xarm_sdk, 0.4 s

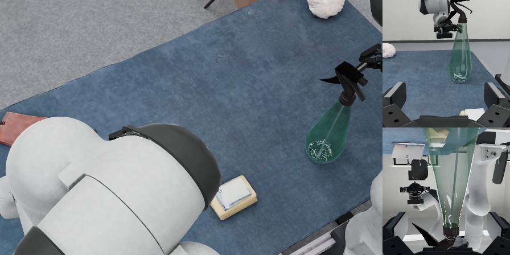R 278 -398 190, -15 98 -10, -99 -15 0, 85. L 351 120 223, -9 -98 -18, -100 9 0, 85. Camera -75 298 1075, 45 -26 -86, -50 -87 0
right.set_servo_cartesian([277.9, -398.0, 190.3, -178.7, 84.5, -80.3])
right.set_gripper_position(849)
left.set_servo_cartesian([350.7, 120.3, 222.8, -180.0, -79.8, -95.4])
left.set_gripper_position(845)

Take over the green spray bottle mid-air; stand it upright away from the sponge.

right.set_servo_cartesian([276.1, -405.1, 194.0, -179.1, 85.0, -79.4])
right.set_gripper_position(850)
left.set_servo_cartesian([350.9, 120.2, 222.8, -179.5, -79.8, -95.9])
left.set_gripper_position(846)
